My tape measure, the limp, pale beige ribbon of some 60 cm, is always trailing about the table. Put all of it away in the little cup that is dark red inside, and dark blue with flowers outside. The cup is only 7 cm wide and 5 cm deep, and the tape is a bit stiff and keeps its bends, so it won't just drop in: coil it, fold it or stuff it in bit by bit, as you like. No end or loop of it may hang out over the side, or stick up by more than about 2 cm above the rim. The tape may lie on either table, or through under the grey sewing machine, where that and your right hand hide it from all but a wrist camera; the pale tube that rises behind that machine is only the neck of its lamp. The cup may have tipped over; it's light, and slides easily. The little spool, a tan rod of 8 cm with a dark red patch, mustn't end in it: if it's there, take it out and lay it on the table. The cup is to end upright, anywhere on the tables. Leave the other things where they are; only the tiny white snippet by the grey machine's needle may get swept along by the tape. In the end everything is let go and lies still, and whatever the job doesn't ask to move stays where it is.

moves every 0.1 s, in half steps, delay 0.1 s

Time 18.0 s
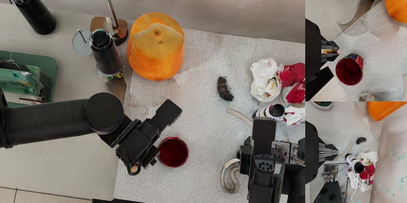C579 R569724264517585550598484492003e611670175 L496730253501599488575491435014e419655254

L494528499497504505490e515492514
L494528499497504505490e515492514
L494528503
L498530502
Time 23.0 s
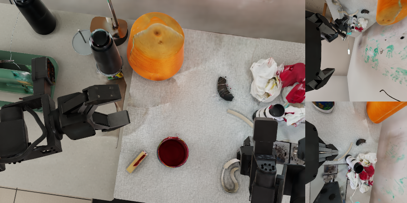C579 R568721264513585551599488495003e613668174 L497644274597500525495402520106e377617215

R489398496515474516498
R486390500519474517498
R482394499517474517498
R472400503517474515498
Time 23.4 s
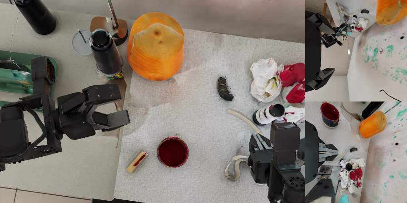C579 R564700264492579561599501513003e623656171 L497644274597500525495402520106e377617215

R467404510517474515498
R455408512517474517498
R452410516517474517498
R444412518517474517498
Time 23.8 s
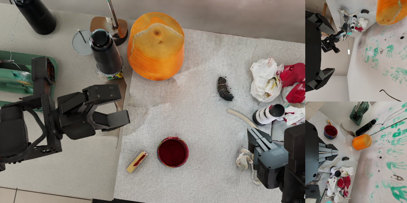C579 R555681265469570565594511532003e628648171 L497644274597500525495402520106e377617215

R445410522519474517498
R441410520520474519498
R441412520519474517498
R440414519517474517498
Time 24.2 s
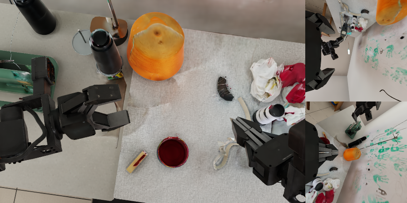C579 R541662268446554564582519554003e629646179 L497644274597500525495402520106e377617215

R443412520518474519498
R441412520518474519498
R441410520520474519498
R439410521520472519498
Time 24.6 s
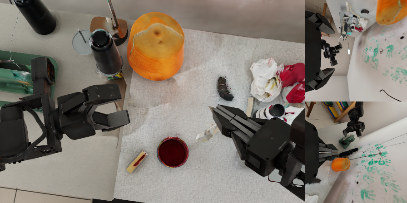C579 R528645271427538557567522571003e629647191 L497644274597500525495402520106e377617215

R439410521518474519498
R440408519518474519498
R442408516518472519498
R450406515518472519498
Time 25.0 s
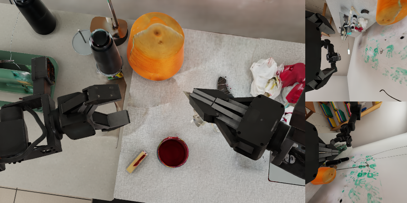C579 R518629274415523547551522583003e624650205 L497644274597500525495402520106e377617215

R453404512518474519498
R461402511518474519498
R465400508518472519498
R473398507518474519498
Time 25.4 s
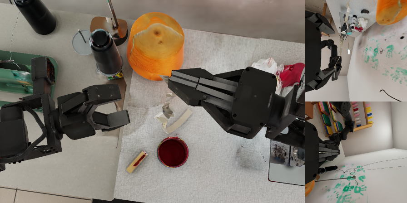C579 R508608276404504528528516595003e615651221 L497644274597500525495402520106e377617215

R476396504516474520498
R482392503516474522498
R486390502518474521498
R488390500518474519498
